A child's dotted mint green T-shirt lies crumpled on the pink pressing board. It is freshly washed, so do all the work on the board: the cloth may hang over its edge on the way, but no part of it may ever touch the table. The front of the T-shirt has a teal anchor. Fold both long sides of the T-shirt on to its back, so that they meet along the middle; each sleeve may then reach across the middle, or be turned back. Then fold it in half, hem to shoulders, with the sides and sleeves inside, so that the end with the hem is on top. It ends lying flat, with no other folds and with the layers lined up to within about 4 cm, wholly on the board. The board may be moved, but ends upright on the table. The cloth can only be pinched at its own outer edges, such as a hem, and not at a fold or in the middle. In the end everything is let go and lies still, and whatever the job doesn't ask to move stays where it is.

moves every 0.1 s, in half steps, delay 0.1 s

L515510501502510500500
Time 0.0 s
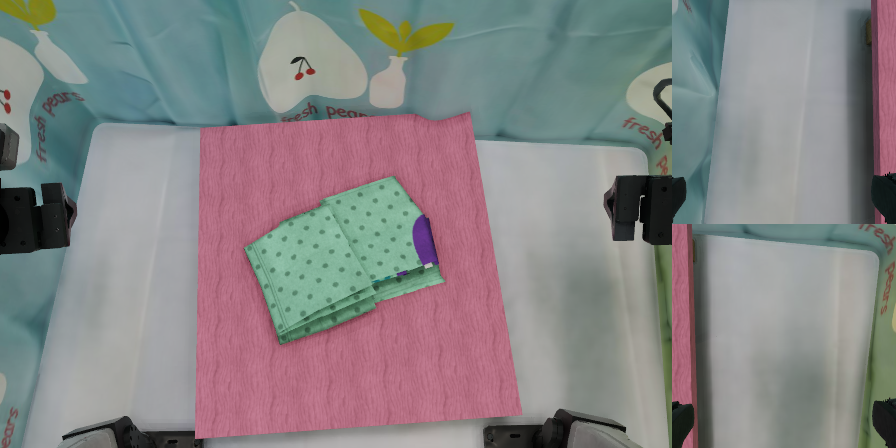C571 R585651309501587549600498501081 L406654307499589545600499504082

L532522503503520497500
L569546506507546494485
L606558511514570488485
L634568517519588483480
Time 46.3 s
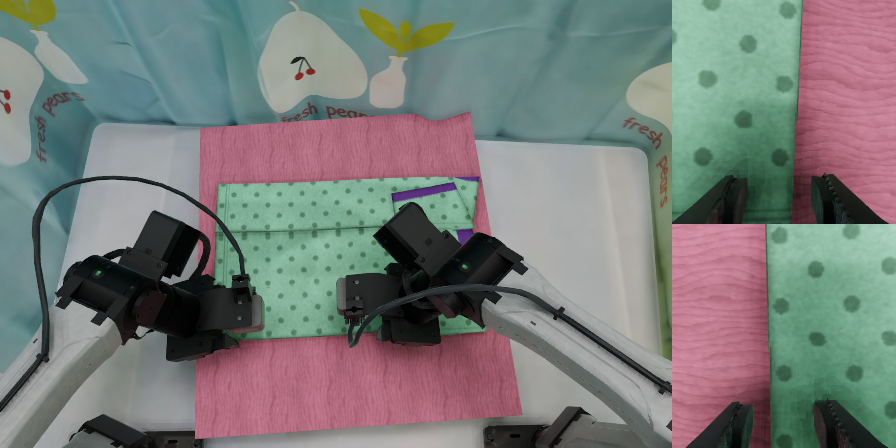C571 R510699281462592488497512599028 L458700278543590492508487401028

R502508501
hold
hold
hold
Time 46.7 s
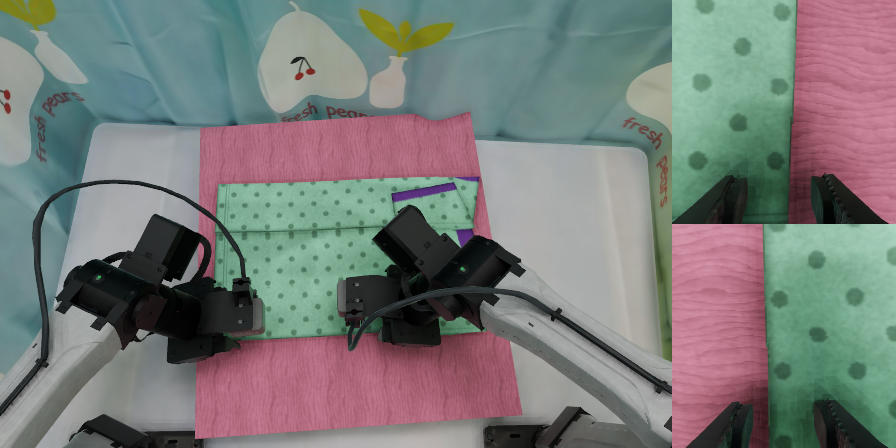C571 R510700281463592489497511599028 L458700278543590492507488401028

hold
hold
R501500498500500500473 L498502500500500500473
R501500498500500500473 L498502500500500500473
R500500498500500500489 L498502500500500500489
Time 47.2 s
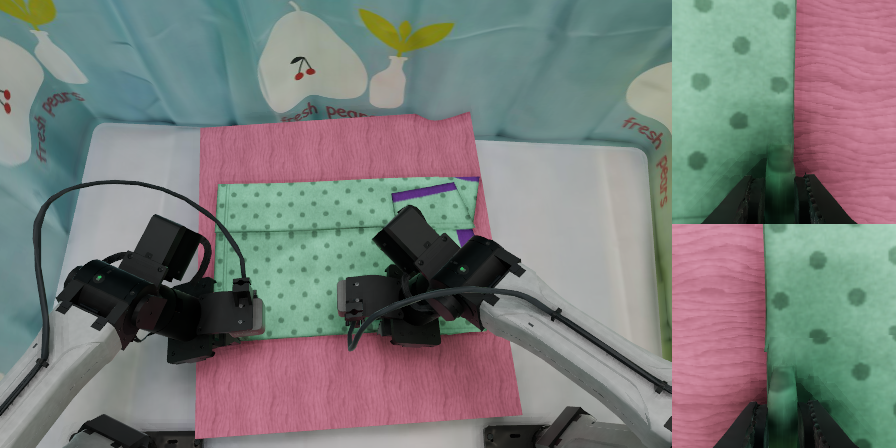C571 R510700281463592489497511599012 L458701278543590492507488401012

R500498500500500500489 L498500500500500500489
R500498500500500500489 L498500500500500500489
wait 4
R502494489501500504490 L499496488502500501490
R505490478501500506490 L500494475
R508486447504500507490 L499488447505500503490
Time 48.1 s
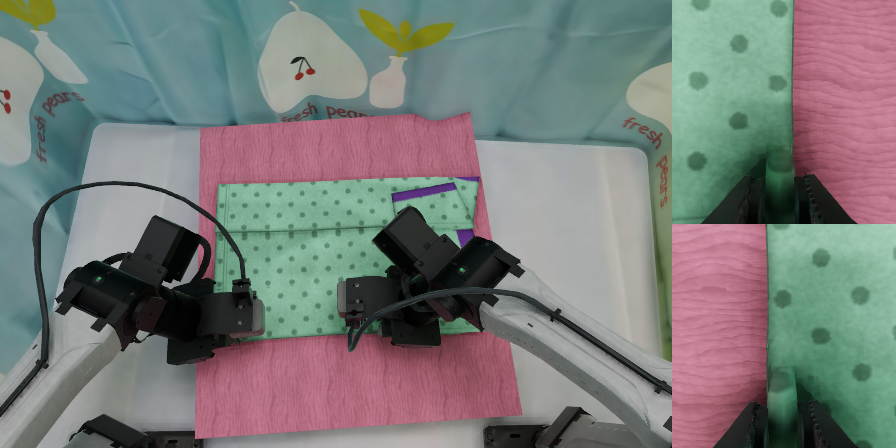C571 R511700280463592489497511599012 L458700277544590493507489401012

R508478422504500509490 L501484421503500505490
R506472406500500508490 L502480405514496507490
R506470406495504505490 L499480402524492506490
R505456437495506503490 L494462434526488506490
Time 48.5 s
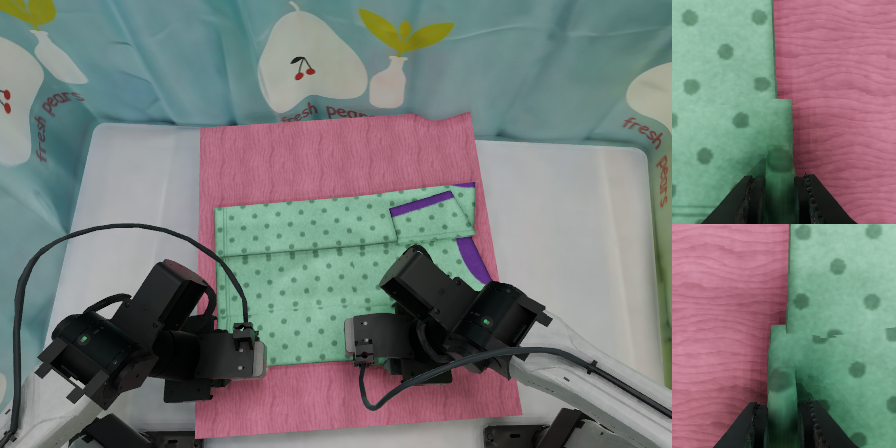C571 R512696266459591489494509599012 L460696261543590499500499400012

R505440462496508501490 L491444473526482506490
R501418504496508499490 L492424525514476507490
R497396532496506501490 L494406553505478505490
R497398554485502499490 L493404574488484503490
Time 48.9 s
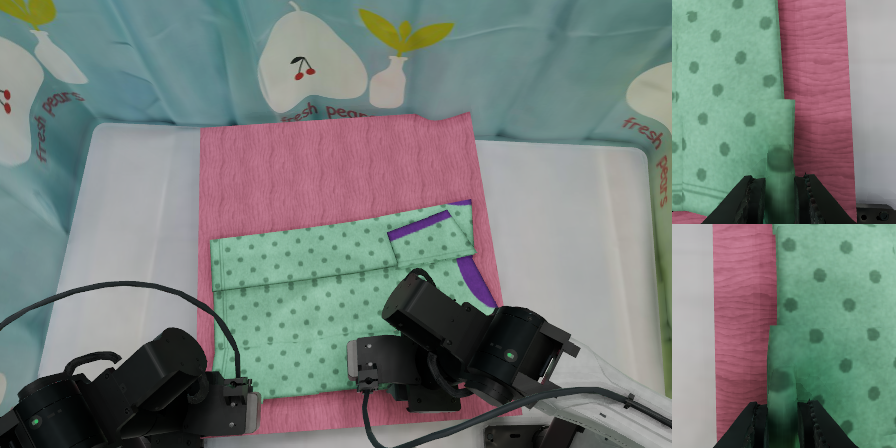C571 R511685263458590490497510599012 L459685259543590511505509401012

R505416565475500498490 L492414578476494502490
R508444566464494496490 L494440576458506498490
R507462562456490498490 L498458568447516494490
R504496550455486501490 L501494555446518490490
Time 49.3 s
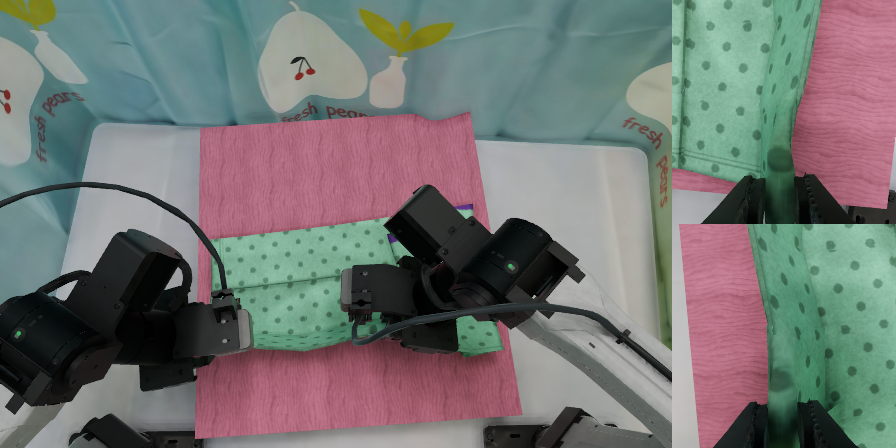C571 R510674280459590482503521598012 L457675277539592499516492402012

R501522539455486503490 L505520544450518488490
R503542520462488503490 L506538525461516485490
R500546516466490506490 L508544523470512487490
R497542515469492510490 L507544521476508487490
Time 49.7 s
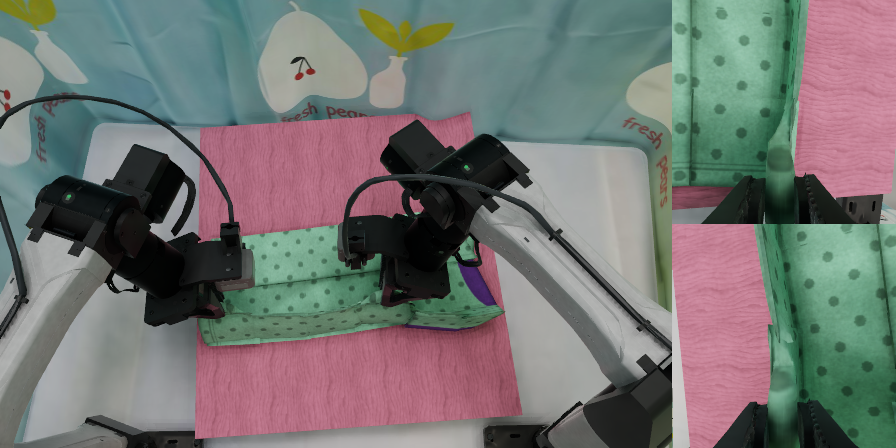C571 R511682288463585463502540592012 L456682285540588476511470405012

R496542515469494510490 L507546521479506489490
R495530512475494508490 L506540517477502491490
R495520505482496509490 L507532513473502492490
R498500499490496509490 L506516507480502493490
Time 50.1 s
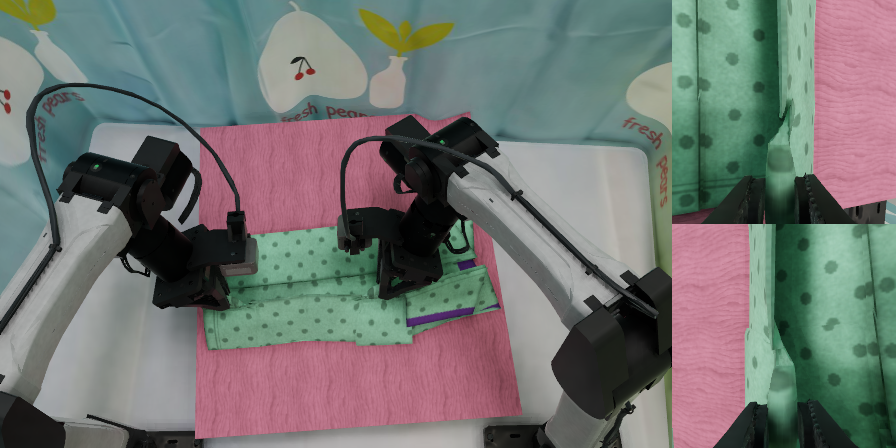C571 R510691292463580453500551586012 L456689288542584466508460409012

R499490494494498508490 L506502501486500493490
R499488494493498506490 L506490499492500494490
R499488494493498506490 L505486497494500493490
R499490494493498506490 L503488497495500495490
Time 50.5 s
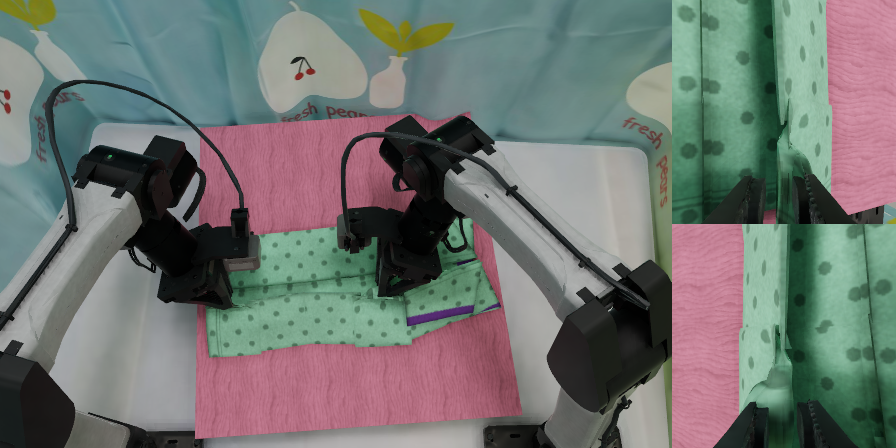C571 R510690292462580453499551586012 L457691288542583463507456410012

R500490492493498504490 L503488497495500495490
R501492494493500504490 L503490497495498495490
R501494494494500501490 L501496498495498497490
R499496496
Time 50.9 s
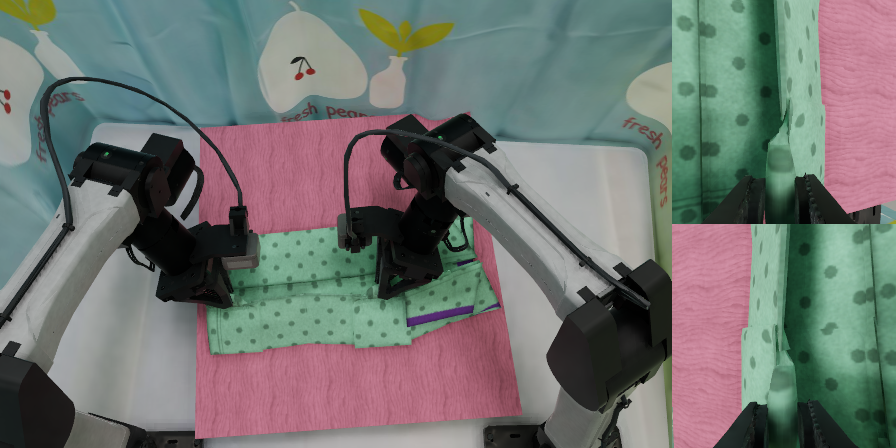C571 R510689291461578451497552585012 L457689288544581462507455411012

hold
hold
hold
hold
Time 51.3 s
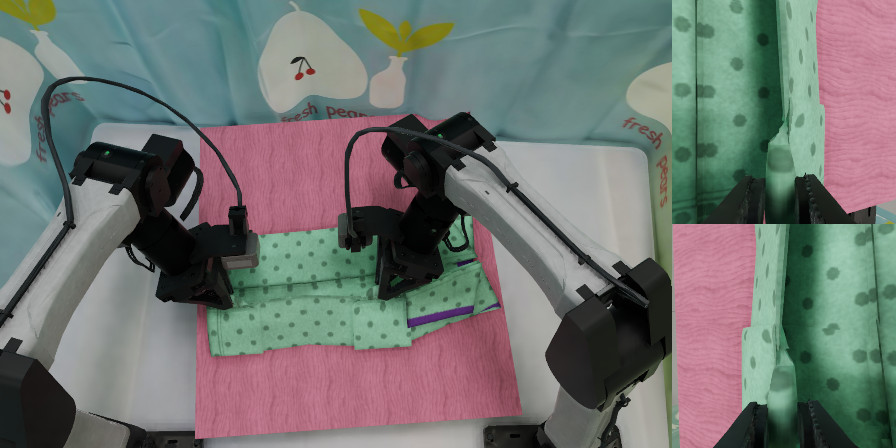C571 R510689291461577450497553585012 L457690288544581461507454412012

hold
R500502500500500500517 L500500500500500500518
R500502500500500500517 L500500500500500500518
R500502500500500500514 L500500500500500500514
hold
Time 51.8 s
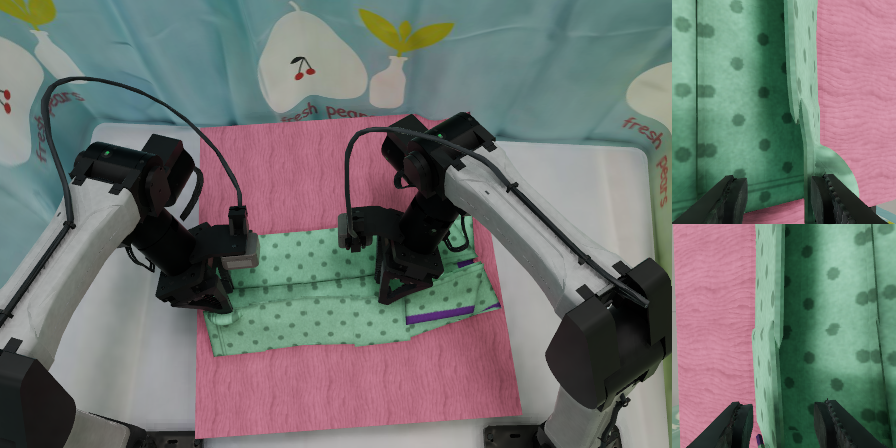C571 R510689291461577450497553584028 L457690288544581461507454412028

hold
hold
R503490503504500501500 L499490502508500498500
R506480507508500500500 L495478505515500494500
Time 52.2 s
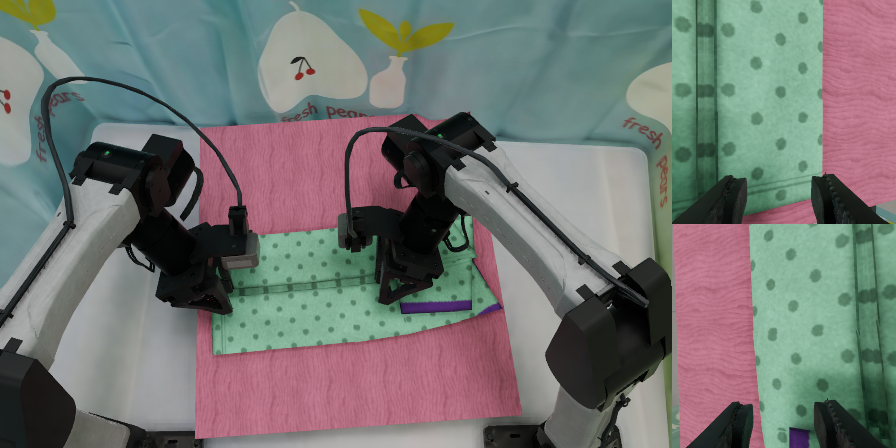C571 R510689291461577450497553584028 L457690288544581461507454412028

R495464512516512500500 L479454513527490493500
R483450516524522498500 L462428520537480493500
R448458517528550495500 L435414528539458499500
R416468520529572493500 L417414532534438504500
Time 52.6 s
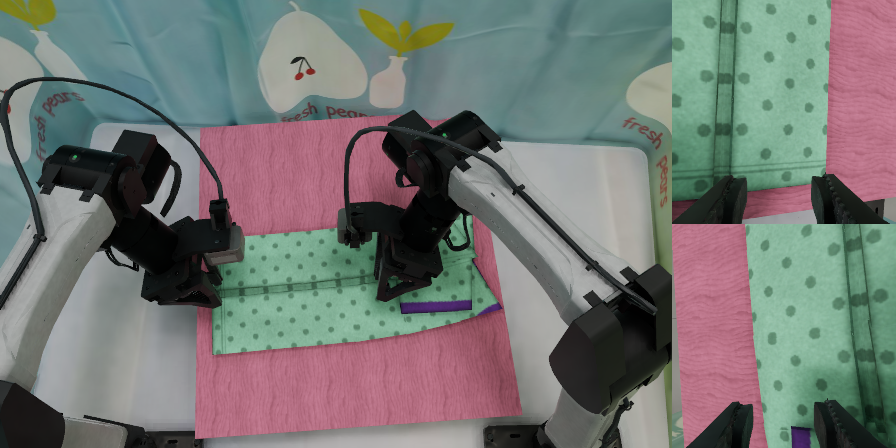C571 R508685292457580457505549587028 L451682291550584478515466407028

R387490519524592490500 L403426534521420511500
R370508534520608489500 L397436533514410515500
R361514548518620489500 L394440536513402519500
R358510559520628491500 L388440538515398521500
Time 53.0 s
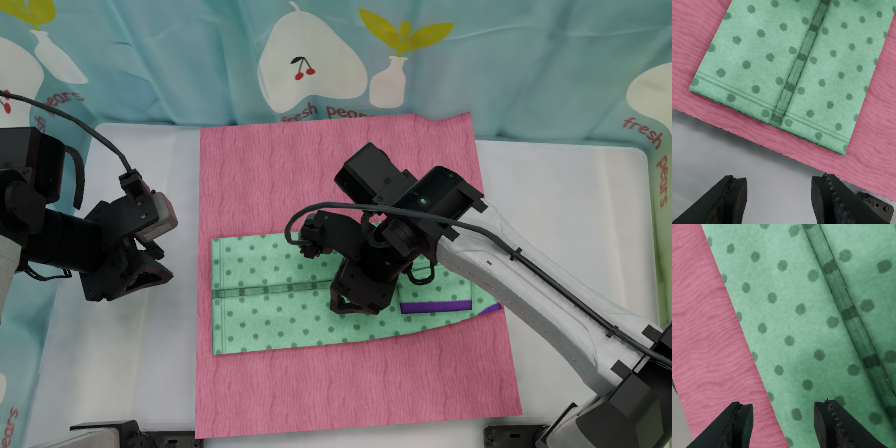C571 R490687287454587480542540581028 L435670297550586509555476420028

R359502563521632493500 L385438542516392525500
R358506567519634493500 L382436547519388528500
R363500570517632496500 L383438553517388529500
R372496566518628498500 L383438553516388531500
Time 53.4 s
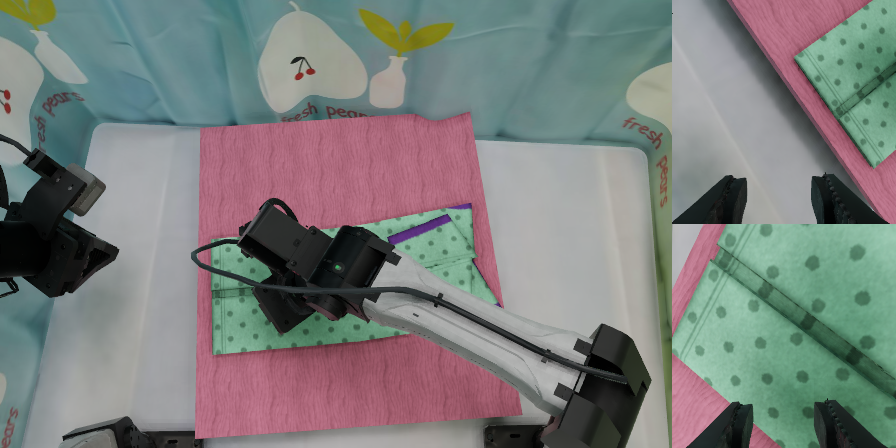C571 R467691288461592507581530550028 L420661301530589533589486457028

R411490559516608500500 L398448547513406528500
R448490548514586499500 L415458539512422524500
R491490539512560499500 L440478531510448516500
R505486536512540499500 L459488524509466512500
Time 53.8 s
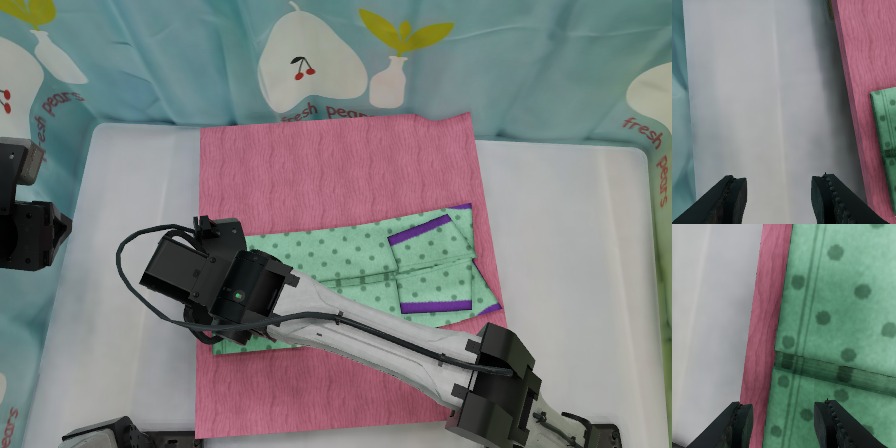C571 R453692291470592523595527516028 L409656304507591541600495493028

R510486531513526501500 L472488521511480512500
R501482529513518503500 L477486522511486512500
R496484528514514505500 L479486522513490511500
R493484529514512507500 L480486521513492509500
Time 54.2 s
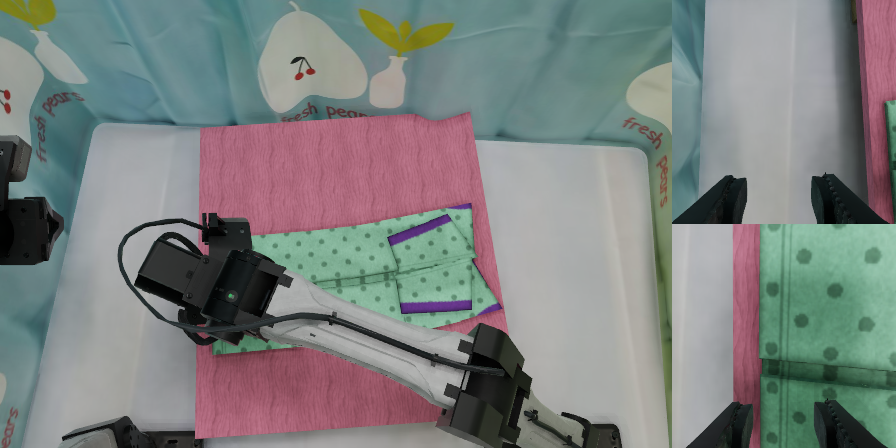C571 R455692292474593525596525508028 L408656304504591541600497499028

R494488524512508505500 L484486520512494507500
R492488518510506506500 L491488514510496506500
R495492514507502504500 L494492510505498505500
R496494507 L497494503
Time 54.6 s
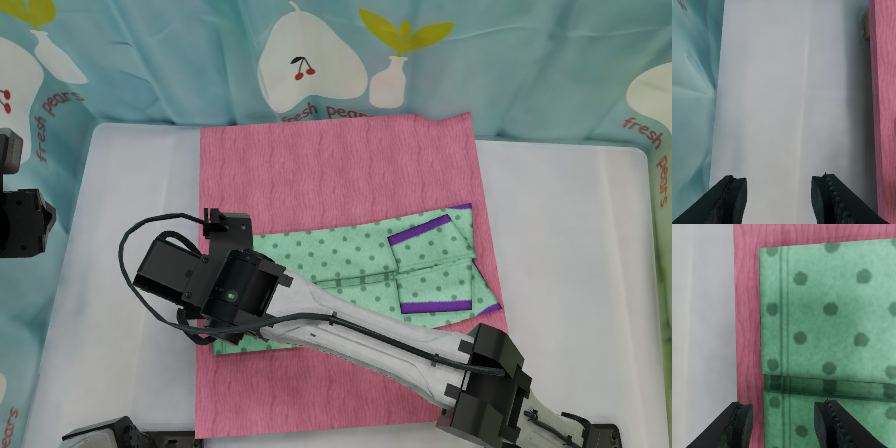C571 R454691294473591531596526506028 L405655307499589545600500502028

R499496504
L502496500
L504496499
R503500497 L504496499
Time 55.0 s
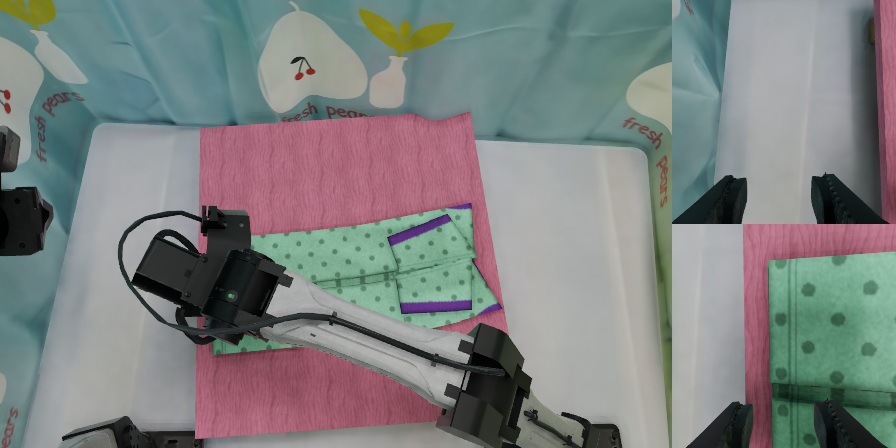C571 R454690295472591532596527506028 L405654307498589545600501503028

R505500497 L503498497
R503500497 L503500497
R503498497 L503502497
R501494498
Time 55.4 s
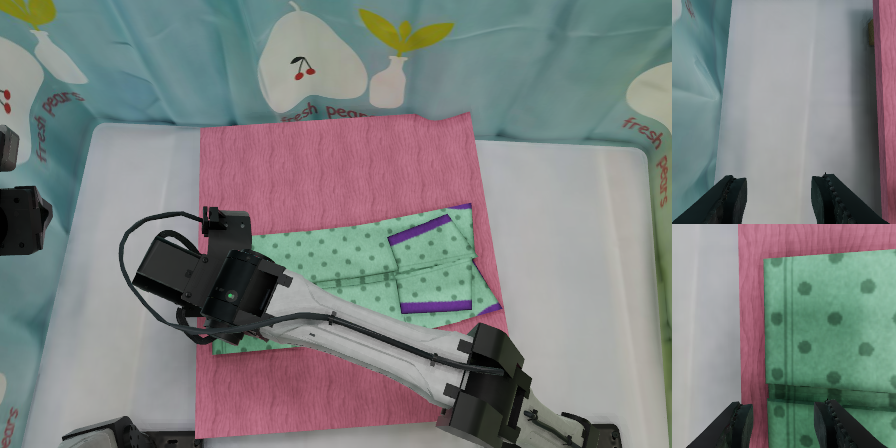C571 R454691295473591532596527506028 L405654307498589546600501502028

R501494498
R501494498
R501494498
R496502501
R493508504500500500500
R484524512500502500500
R476540518502504501500
R470552522
R466566523
R474564519
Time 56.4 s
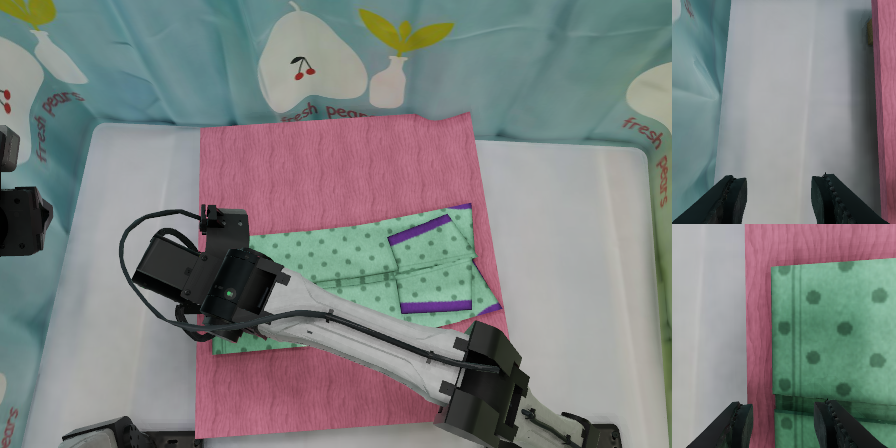C571 R452694297471590533596528506028 L405654307498589546600501502028

R481554517
R486538512
R490530509
R491530506
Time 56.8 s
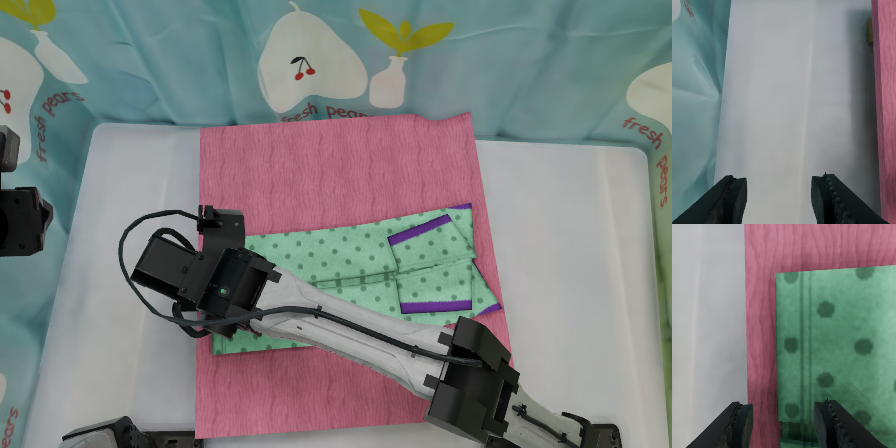C571 R450696298471590533596529506028 L405654307498589546600501502028

R493530506
R493532506
R493532506
R495528505
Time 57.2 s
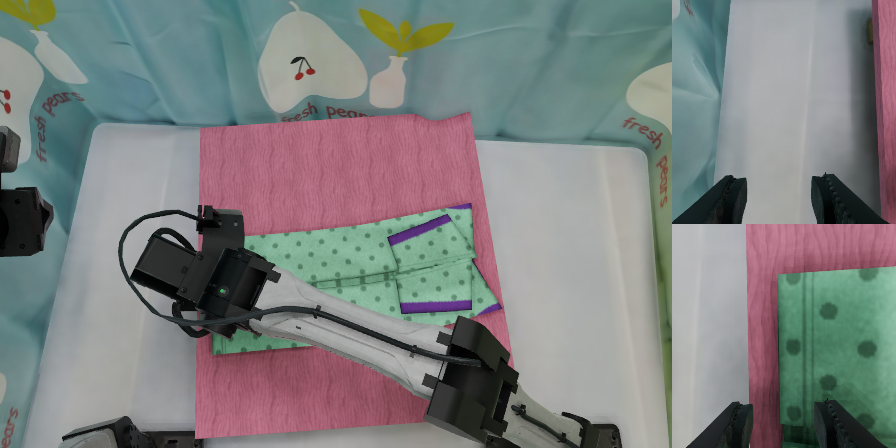C571 R450698298472590533596528505028 L405654307498589546600501502028

R497516505
hold
hold
hold
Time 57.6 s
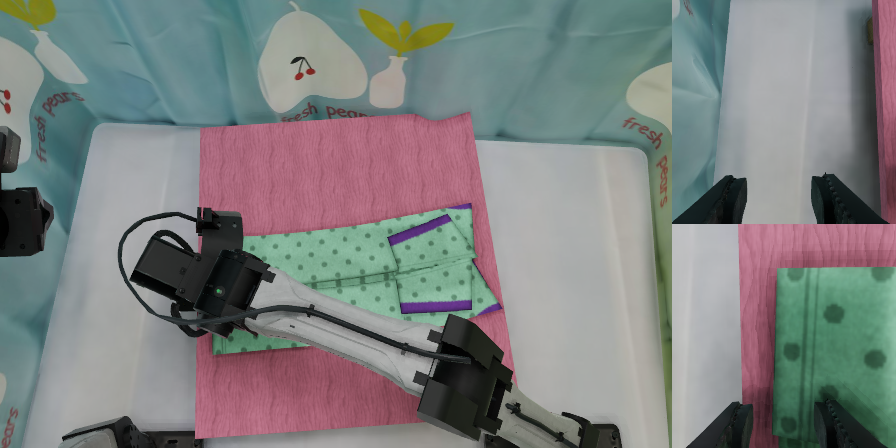C571 R449700299472590533596527505028 L405654307498589545600501502028

hold
hold
R502502500500500498473
R501502498500500498473
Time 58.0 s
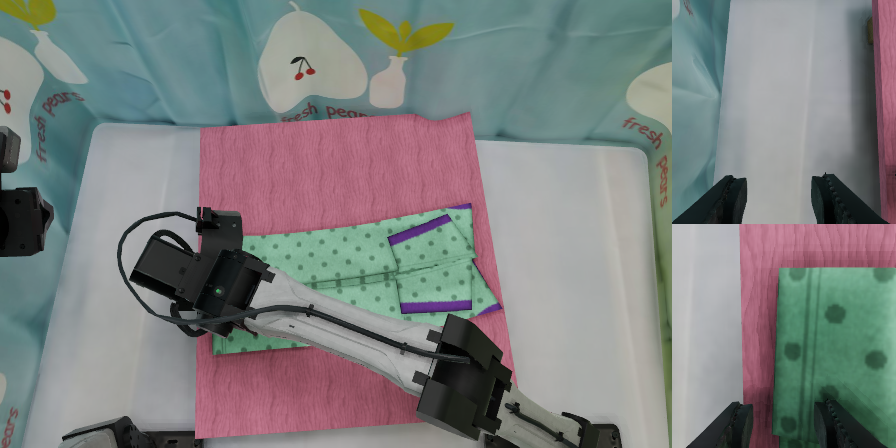C571 R449700299473590533596527505012 L405654307498589545600501502028

R501500498500500498489
R501498498500500500489
R501498498500500500489
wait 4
R501484498499500504490
R500472498498500509490
R497434497497500515490
R497396497495500522490
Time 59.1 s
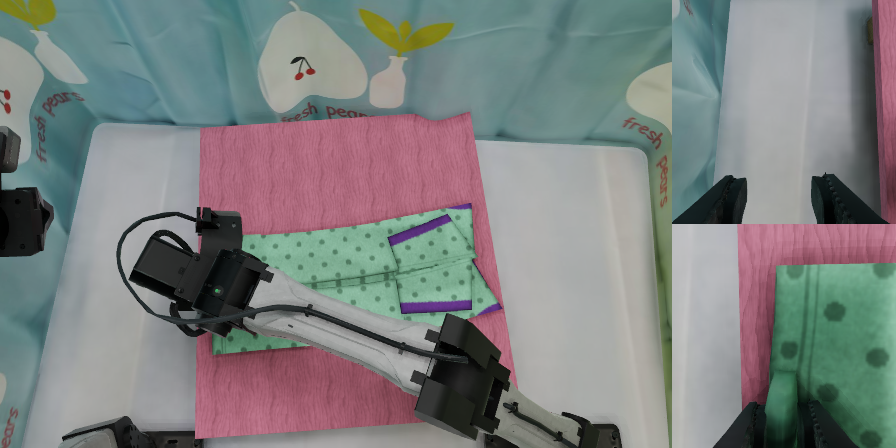C571 R449701299473590533596527505012 L405654307498589545600501502028

R495352497496500534490
R495318497497500546490
R501304494497500556490
R500300492497498563490
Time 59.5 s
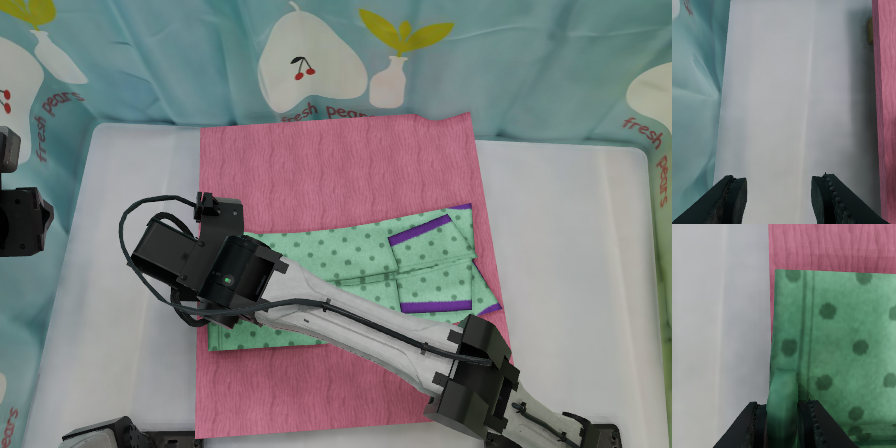C571 R450684299462587532592539503012 L405654307498589545600501502028

R504306493497498563490
R506320492496496561490
R510336491497496556490
R514346490497494554490
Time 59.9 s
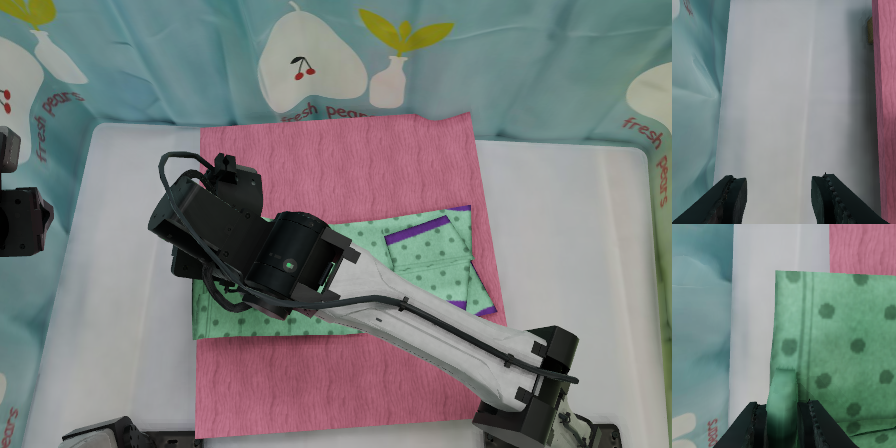C571 R453660300442575532580560501012 L405654307498589545600501502028

R512368489498494544490
R505386488500494535490
R499414488502494526490
R495432487503494520490
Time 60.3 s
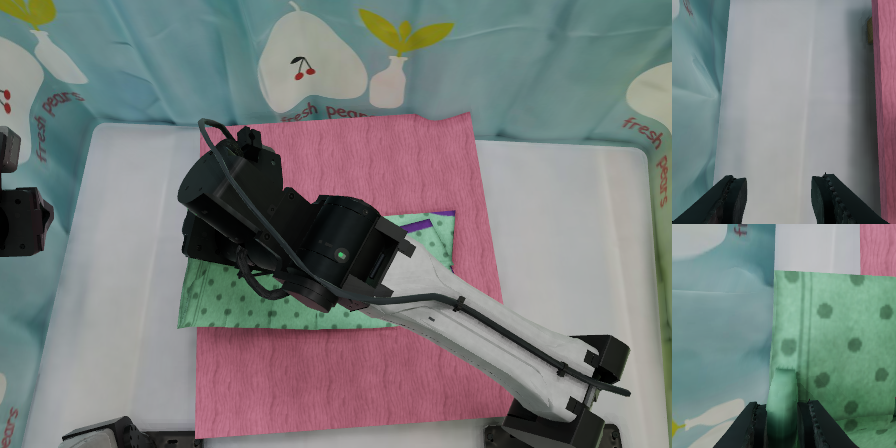C571 R455648301434568531572570500012 L405654307499589545600501502028

R497448488502494516490
R497448488502494516490
R496450491504494516490
R496450491504494516490
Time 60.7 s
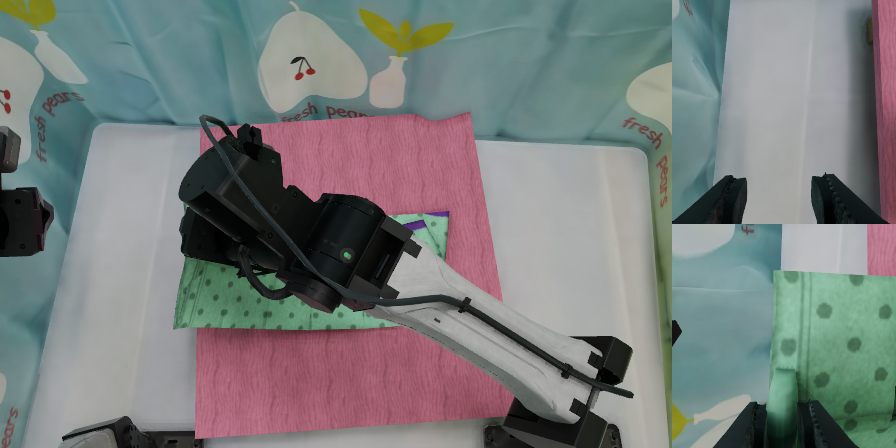C571 R455648300433568530571570500012 L405654307499589545600501502028

R496454493504496516490
R499460494503498512490
R500468498504498509490
R500478500504500507490
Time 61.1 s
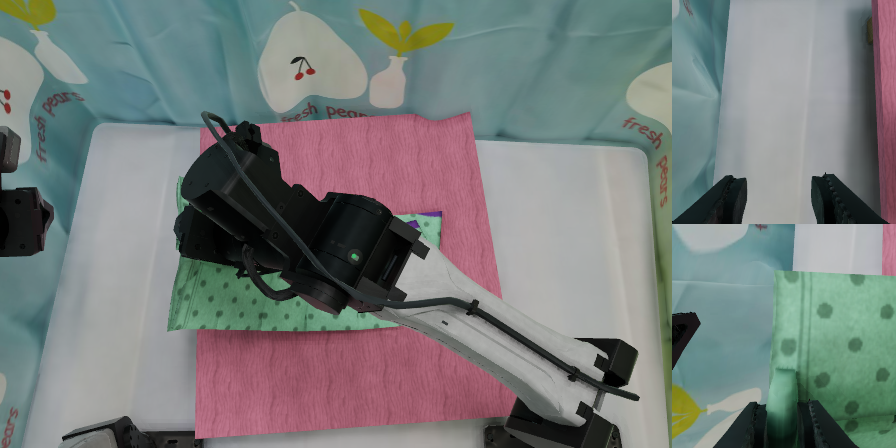C571 R454643299429564530568574501012 L405654307499589545600501502028

R500490500
hold
R499512502
R499518502
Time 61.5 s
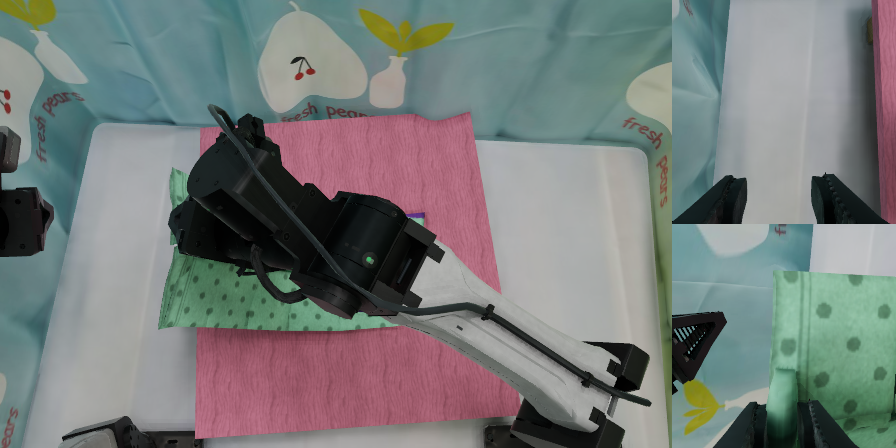C571 R455640299427561531565576503012 L405654307499589545600501502028

R499518502
R499516502
R499512502
R498510500
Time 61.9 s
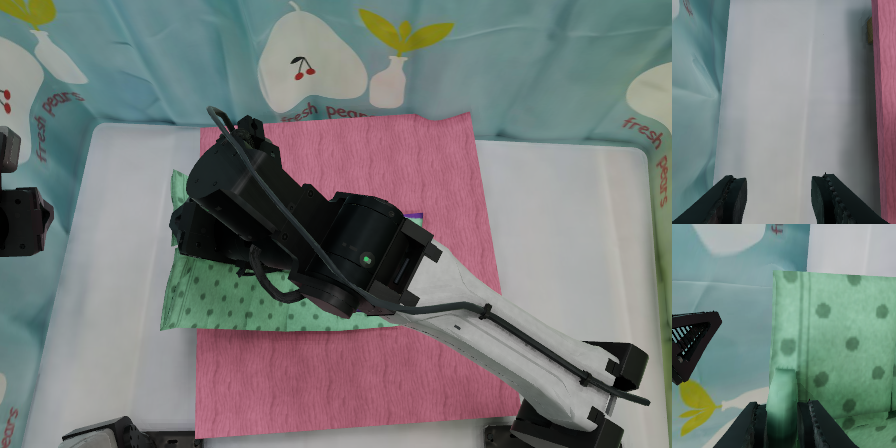C571 R455641299428562530566575502012 L405654307499589545600501502028

R498506500
R498504500
R498504500
R515506503
R530506505499498502490
R571504512499498506490
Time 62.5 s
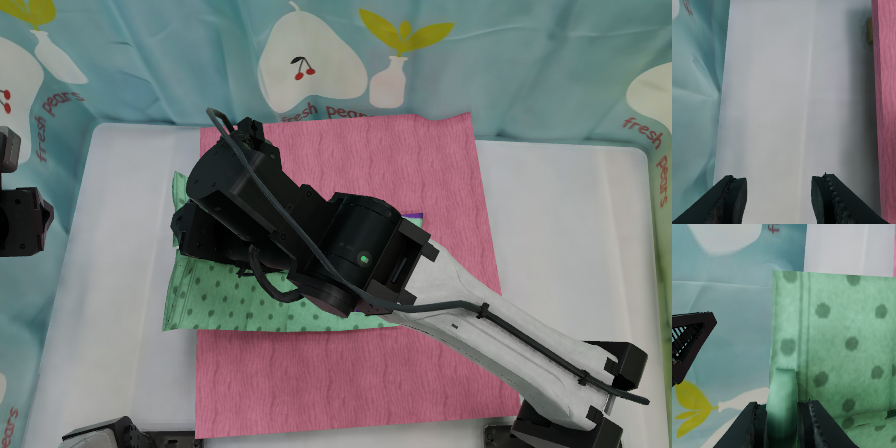C571 R456645300430565530568573501012 L405654307499589545600501502028

R605480516504496516490
R628464518508494525490
R630458518511492530490
R620480512510488533490
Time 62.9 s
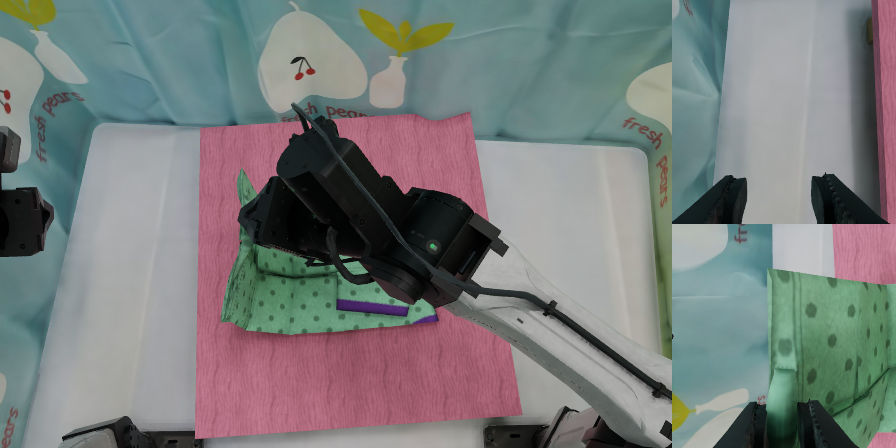C571 R478647304428562530564577496012 L405654307499589545600501502028

R611508508508486533490
R604534504508484533490
R599542503509484535490
R591546501511482538490
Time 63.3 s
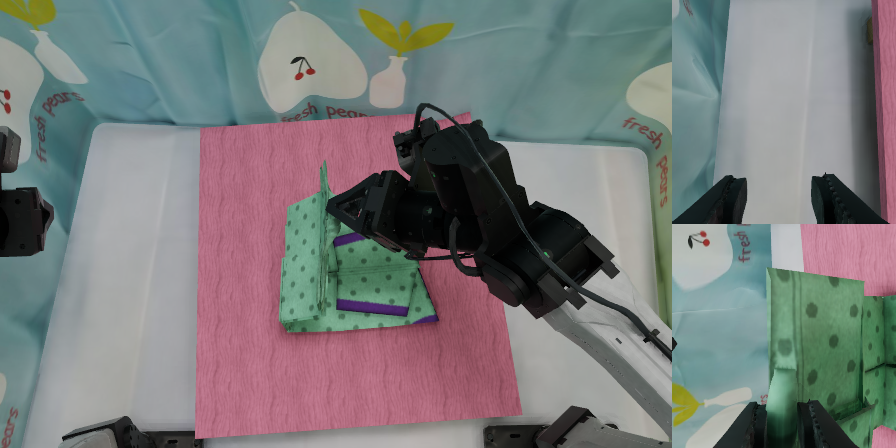C571 R500656307421552531553584493012 L405654307499589545600501502028

R582546501514480540490
R574556499516480539490
R567562498515480537490
R554570495516480533490
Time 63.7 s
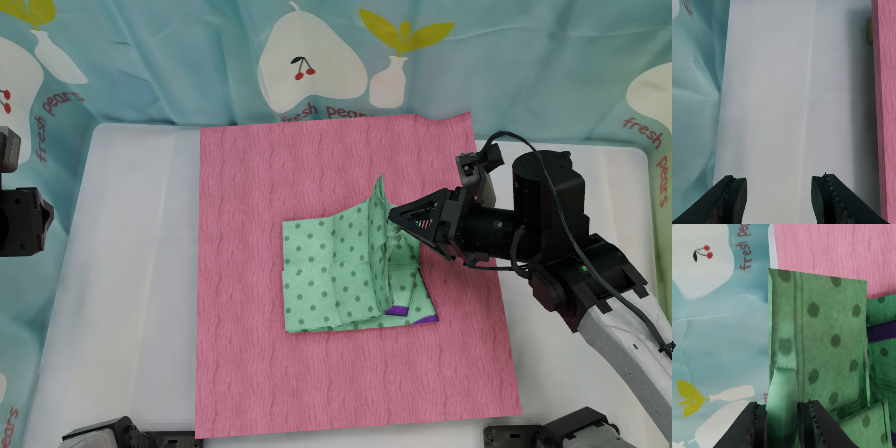C571 R517672310413540531538592490012 L405654307499589545600501502028

R548572494520480530490
R534568496520482522490
R530564495518484514490
R517534496520484505490
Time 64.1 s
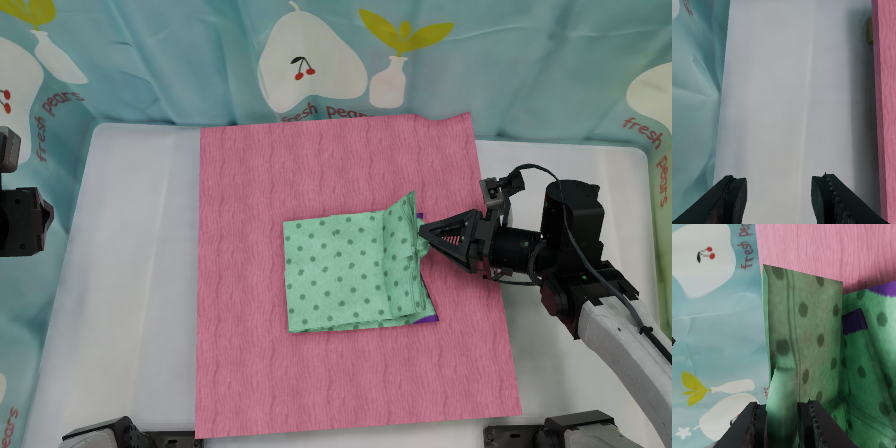C571 R526687310409529529528596492012 L405654307499589545600501502028

R511520495517488502490
R502512491510490500490
R500512490504492499490
R500512490502494500490
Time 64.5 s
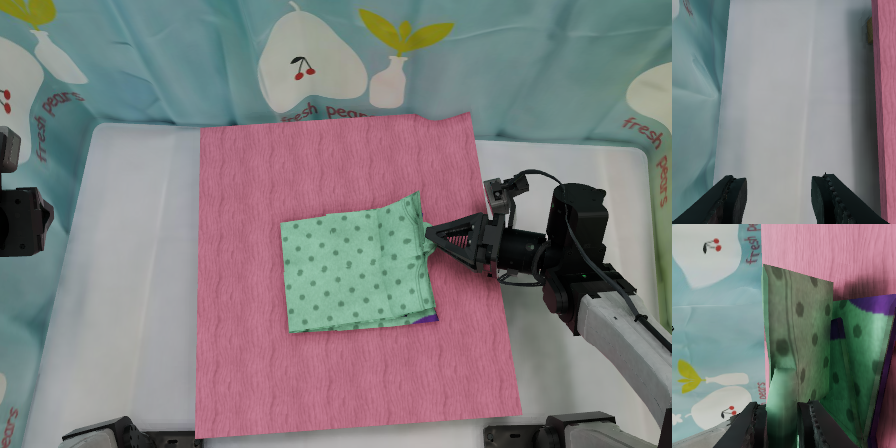C571 R527688310408526528527596501012 L405654307499589545600501502028

R500512492
R500512492
R500512492
R498512492
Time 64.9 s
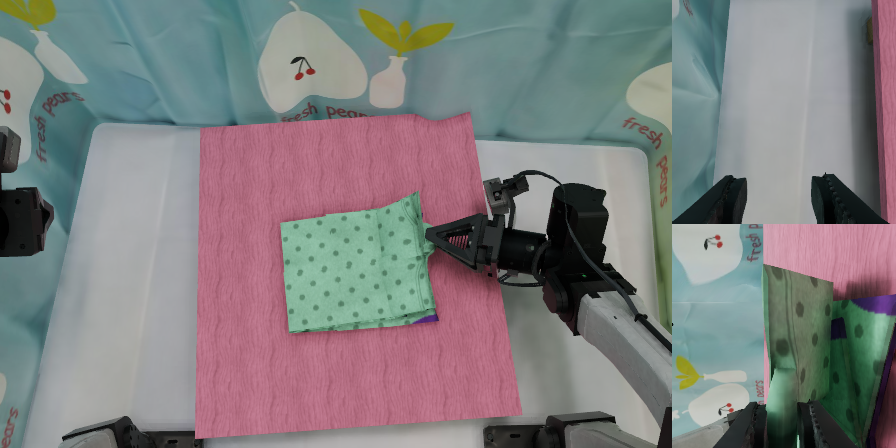C571 R527689310407526527527596502012 L405654307499589545600501502028

R499510494
R499508496
R500506498
R501506498
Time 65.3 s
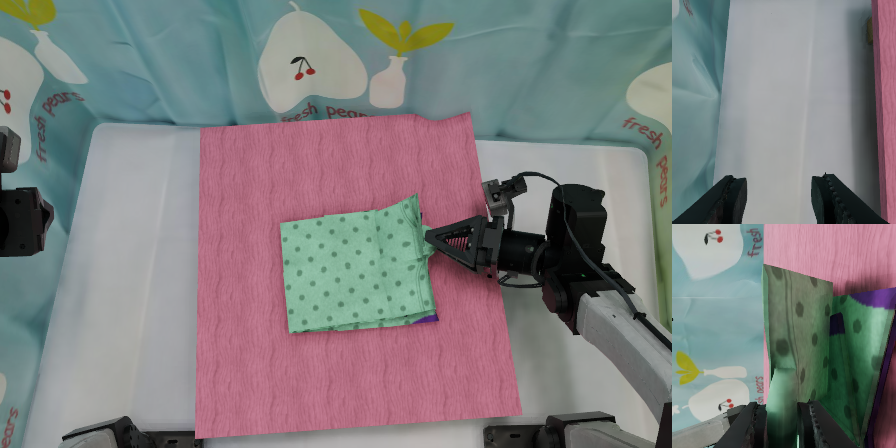C571 R527689310407525526527596503012 L405654307499589545600501502028

R501506498
R502506500
R500504500
R500504500
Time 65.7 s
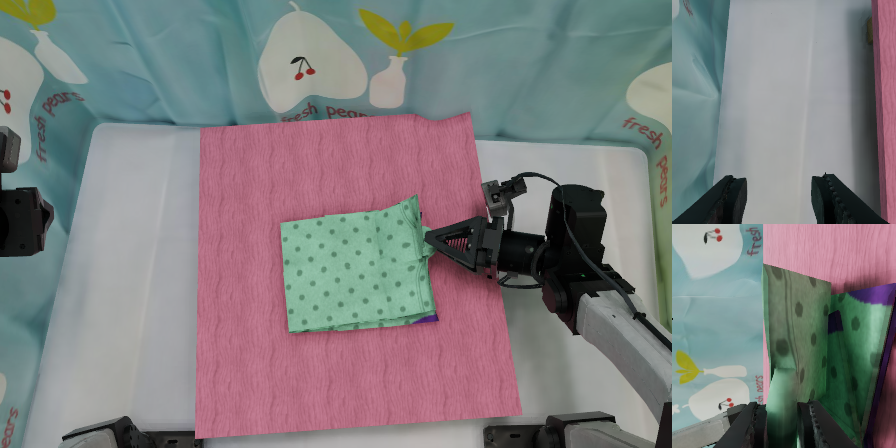C571 R527689309407525525527596502012 L405654307499589545600501502028

hold
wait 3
R500502502498502499517
R500502502498502499517
R500500500498500500514
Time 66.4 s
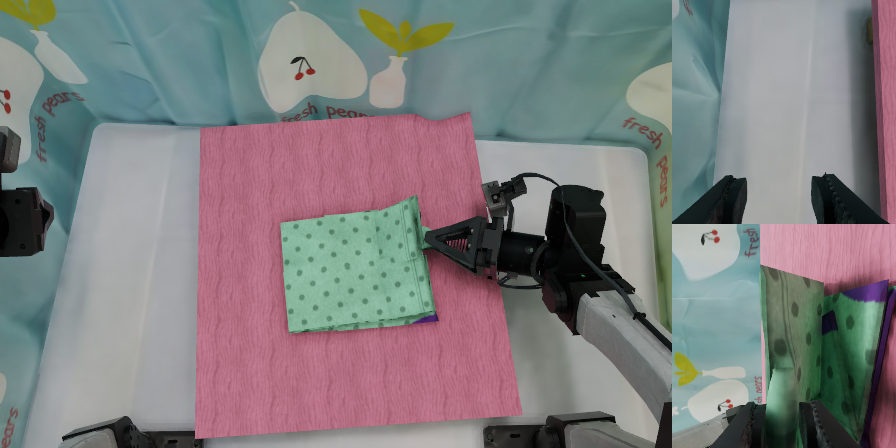C571 R528691309408528526528596499028 L405654307499589545600501502028

R499490502
R499486502505498503500
R497486503505498503500
R505484503507498502500
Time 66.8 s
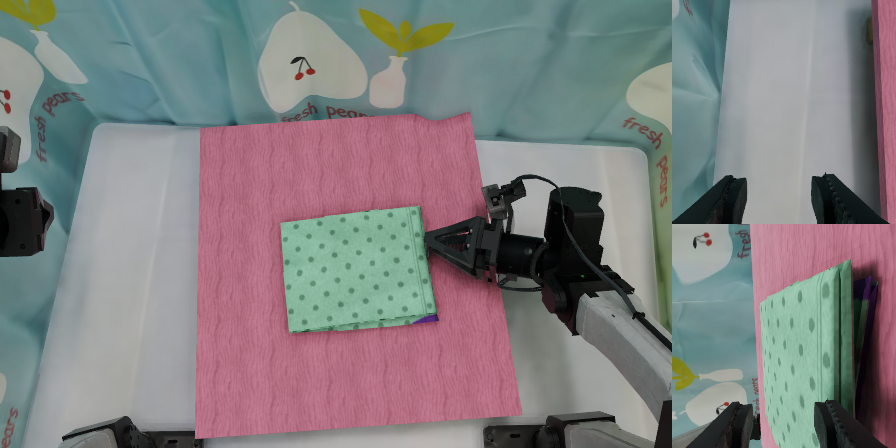C571 R528692309408528526529596498028 L405654307499589545600501502028

R513482503507498502500
R526470506506496492500
R537458508508496482500
R536434512511494460500
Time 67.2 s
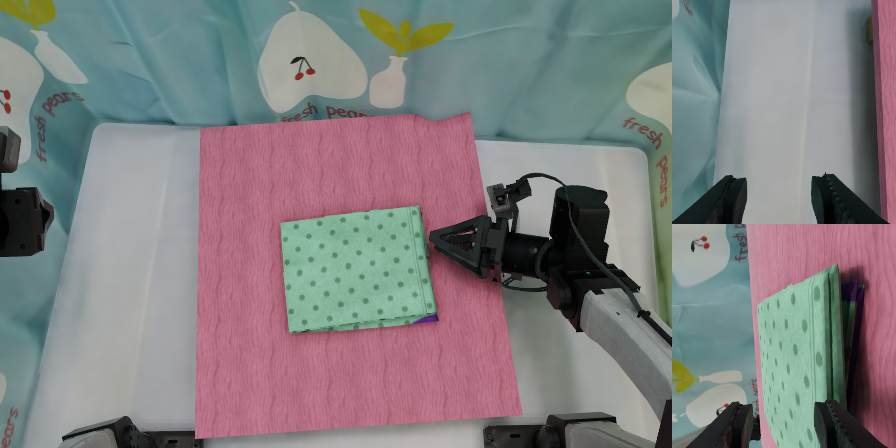C571 R531690311409531527531595498028 L405654307499589545600501502028

R532430505511494444500
R529432499507496426500
R531438492500498416500
R528440487495498413500
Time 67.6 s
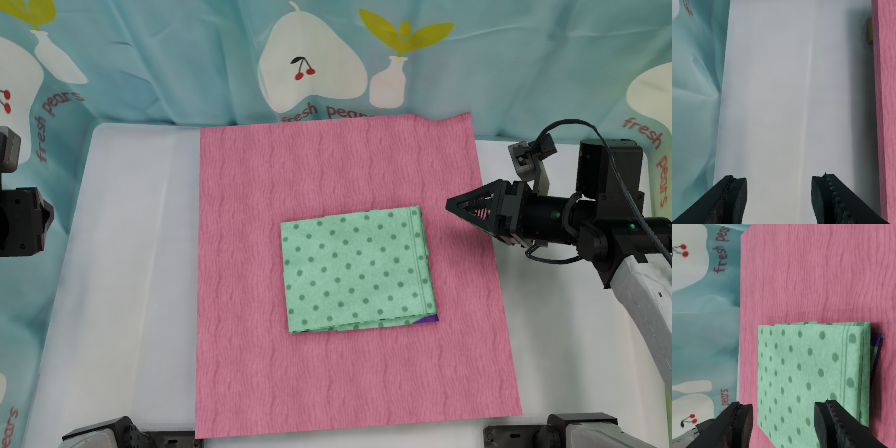C571 R534673317421552531557582508028 L405654307499589545600501502028

R533438490493500413500
R534464488489504429500
R535484483486504442500
R534510477486504460500
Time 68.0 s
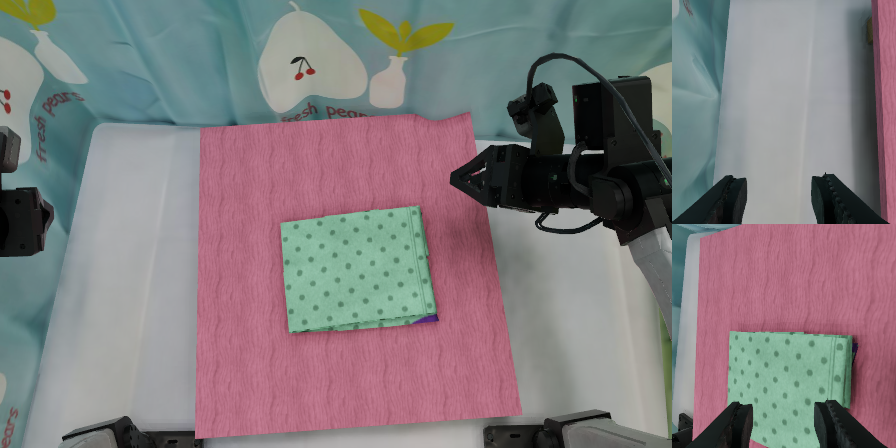C571 R536660319442575533581558510028 L405654307499589545600501502028

R524514482488502474500
R517514486492502485500
R510504491498500490500
R505498497501498494500
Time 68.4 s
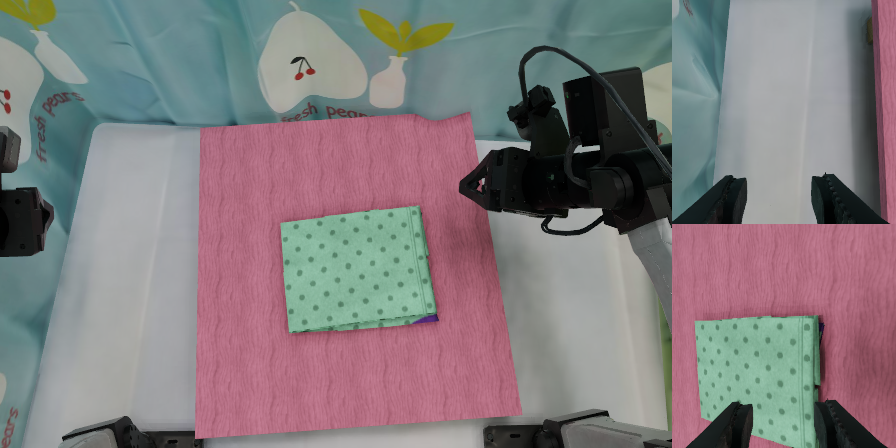C571 R538662317450581529586551505028 L405654307499589545600501502028

R503496497
R501494498
R500496500
hold
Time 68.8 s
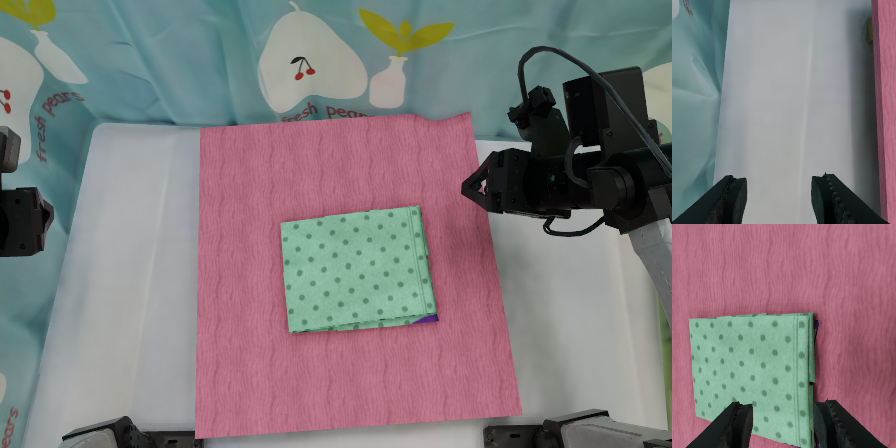C571 R539662316451582529587549506028 L405654307499589545600501502028

hold
hold
hold
hold
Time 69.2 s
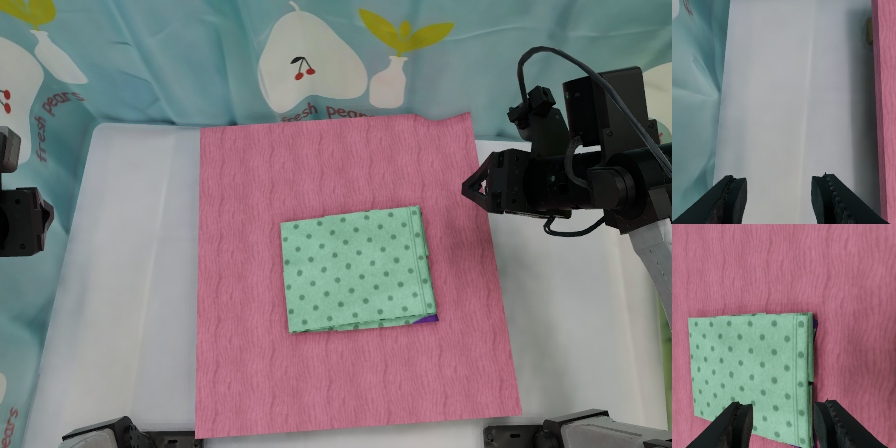C571 R539662316451582529587549506028 L405654307499589545600501502028

hold
hold
hold
hold
